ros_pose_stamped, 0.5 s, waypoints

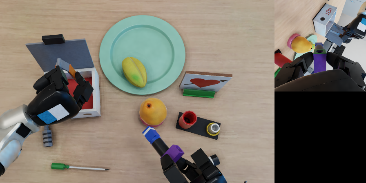R 162 -48 153, 75 56 -35, 1 52 85, 23, tips -7 65 133, -8 96 127, -46 39 61. L 341 174 163, 90 2 -44, 3 -100 4, 36, tips 4 62 125, 4 106 131, 44 45 57. Camera 145 10 728, 27 1 -96, -1 -100 -2
right_pose: {position: {x: 0.1623, y: -0.0479, z: 0.1529}, orientation: {x: 0.203, y: 0.797, z: 0.443, w: 0.357}}
right_gripper: {position: 0.0232}
right_thumb: {thumb_x: -0.0070, thumb_y: 0.0652, thumb_z: 0.1332}
right_index: {index_x: -0.0082, index_y: 0.0962, index_z: 0.1275}
right_middle: {middle_x: -0.0463, middle_y: 0.0393, middle_z: 0.0608}
left_pose: {position: {x: 0.3409, y: 0.1735, z: 0.1630}, orientation: {x: 0.847, y: 0.024, z: 0.530, w: 0.006}}
left_gripper: {position: 0.0361}
left_thumb: {thumb_x: 0.0039, thumb_y: 0.0621, thumb_z: 0.1252}
left_index: {index_x: 0.0044, index_y: 0.1064, index_z: 0.1313}
left_middle: {middle_x: 0.0440, middle_y: 0.0453, middle_z: 0.0572}

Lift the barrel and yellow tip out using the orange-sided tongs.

right_pose: {position: {x: 0.1623, y: -0.0479, z: 0.1529}, orientation: {x: 0.202, y: 0.797, z: 0.443, w: 0.357}}
right_gripper: {position: 0.0023}
right_thumb: {thumb_x: -0.0070, thumb_y: 0.0654, thumb_z: 0.1330}
right_index: {index_x: -0.0083, index_y: 0.0966, index_z: 0.1276}
left_pose: {position: {x: 0.3557, y: 0.1690, z: 0.1624}, orientation: {x: 0.850, y: 0.019, z: 0.527, w: -0.004}}
left_gripper: {position: 0.0408}
left_thumb: {thumb_x: 0.0038, thumb_y: 0.0626, thumb_z: 0.1251}
left_index: {index_x: 0.0043, index_y: 0.1058, index_z: 0.1311}
